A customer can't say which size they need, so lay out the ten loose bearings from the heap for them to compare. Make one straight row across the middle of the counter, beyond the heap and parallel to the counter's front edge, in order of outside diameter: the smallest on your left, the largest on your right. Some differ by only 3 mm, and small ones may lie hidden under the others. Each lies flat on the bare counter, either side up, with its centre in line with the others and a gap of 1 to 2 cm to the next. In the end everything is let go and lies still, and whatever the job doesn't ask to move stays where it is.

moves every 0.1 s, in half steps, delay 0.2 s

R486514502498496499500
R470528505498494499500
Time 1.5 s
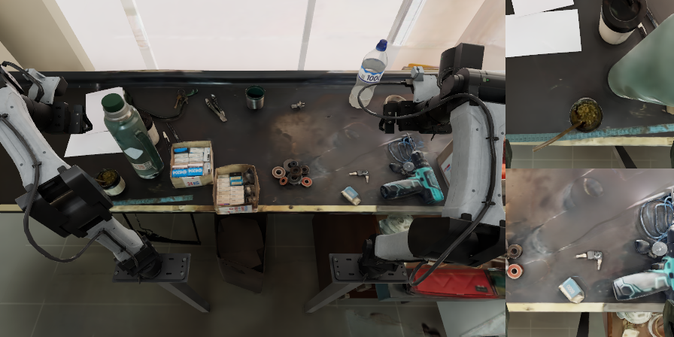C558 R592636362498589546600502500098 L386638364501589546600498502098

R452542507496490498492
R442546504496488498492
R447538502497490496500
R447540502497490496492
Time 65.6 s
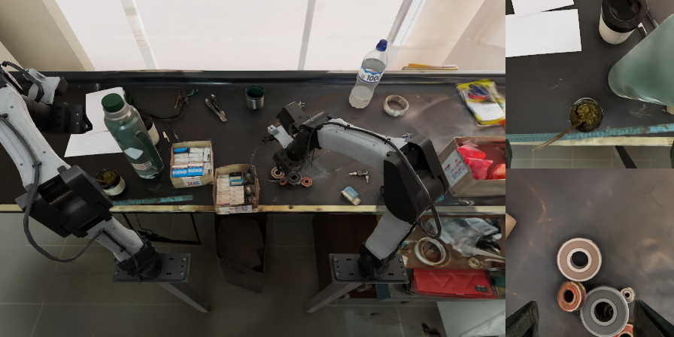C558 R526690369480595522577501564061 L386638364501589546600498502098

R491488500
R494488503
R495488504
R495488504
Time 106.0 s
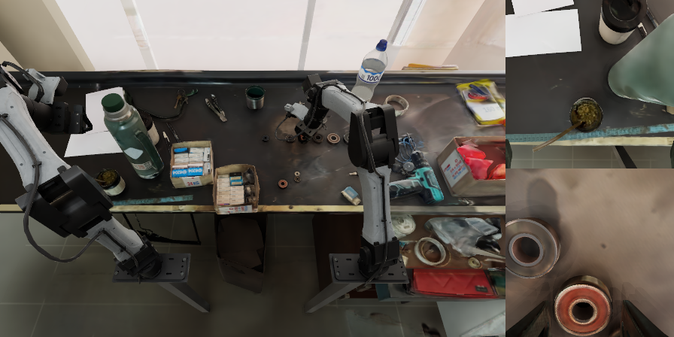C558 R548705409487598512565499576046 L386638364501589546600498502098

R462446426508524506500
R462472422504526505500
R465480424504530505504
R468480427507534504500
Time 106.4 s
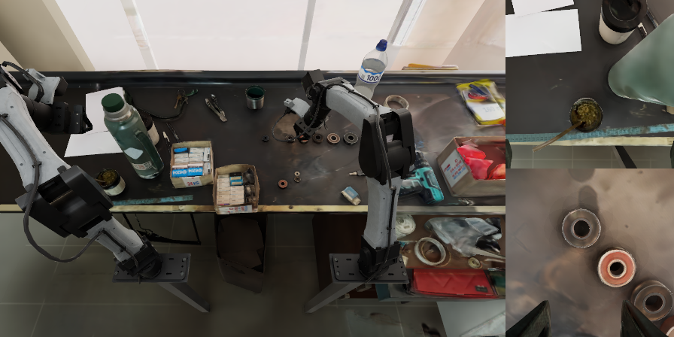C558 R543694400485597518569497572046 L386638364501589546600498502098

R469478430509534505500
R469478430509536505500
R471480429508538506500
R473482430508538506500
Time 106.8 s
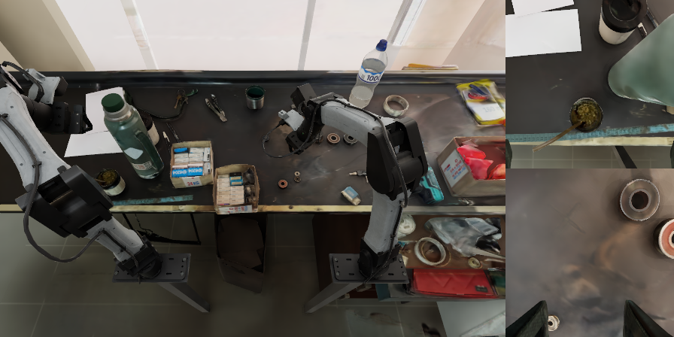C558 R537694386486597520577498563049 L386638364501589546600498502098

R474484428508538506500
R477488427508536506500
R477490427508536506500
R478502433509536505505
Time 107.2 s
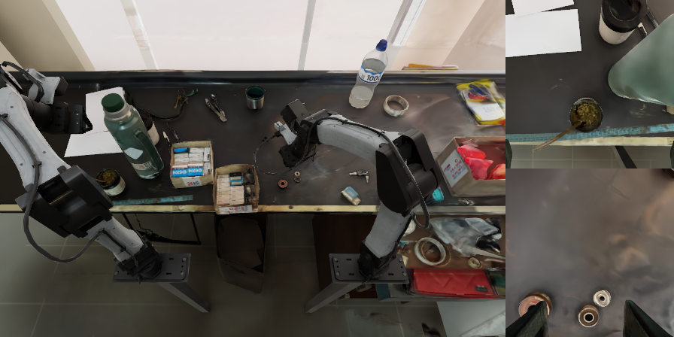C558 R532694373487597523585499553049 L386638364501589546600498502098

R480514438511534506505
R489514456509530505500
R498524481507524504500
R500528504509520505500
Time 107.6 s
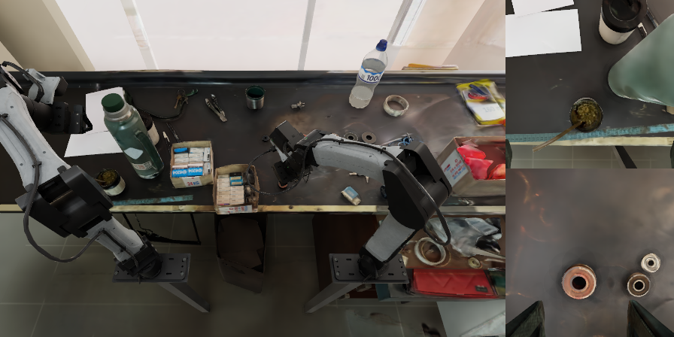C558 R527697360489596525591499542054 L386638364501589546600498502098

R503530506508514502500
R505534503504510497500
R504536500502506496500
R504534500502504496500
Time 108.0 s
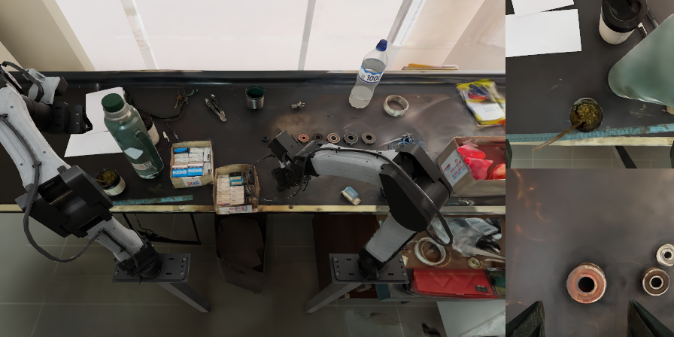C558 R526702359488595529593501535054 L386638364501589546600498502098

R504528500
R500522504
R498520508
R497520510
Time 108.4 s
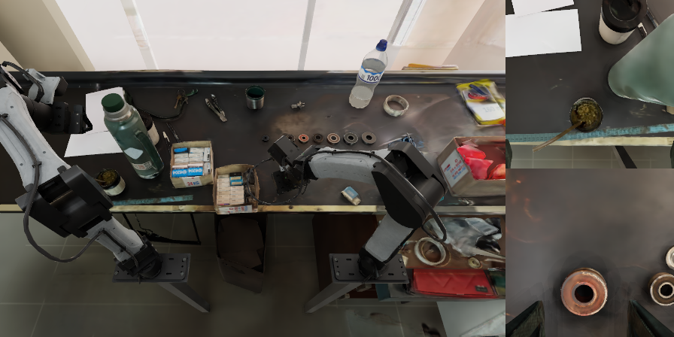C558 R526706359488595529594501535054 L386638364501589546600498502098

R496516512
R496512512
R496504512
R497500510
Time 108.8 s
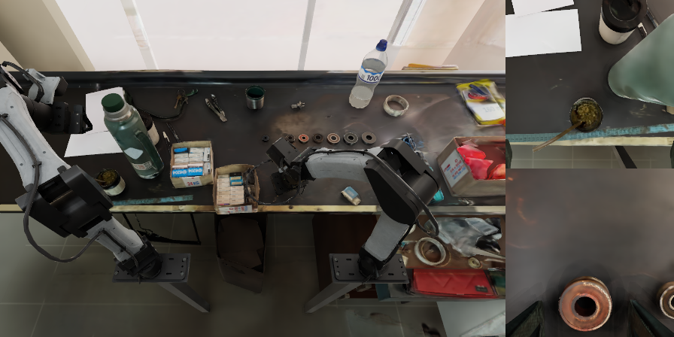C558 R526709360489595529594501535054 L386638364501589546600498502098

R497500510
R497500510
R497500510
R498500508
R499498506
